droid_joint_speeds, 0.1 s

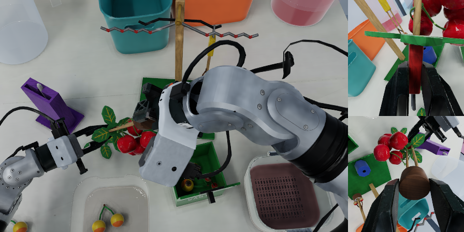R joints -127 -66 81 -2 26 -15 71, 279 -12 287, 30 49 -82, 21 81 55, 32. L joints -38 56 -35 12 -34 -26 -37, 335 75 138, 43 -89 -13, -81 -32 -49, 12. Camera 80 -32 682, 45 -4 -89, -9 -100 0

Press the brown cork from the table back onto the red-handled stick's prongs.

[0.01, -0.01, 0.03, -0.11, -0.07, 0.12, -0.12, 0.86, 0.00, 0.00, 0.00, 0.00, 0.00, 0.00, 0.00, 1.00]
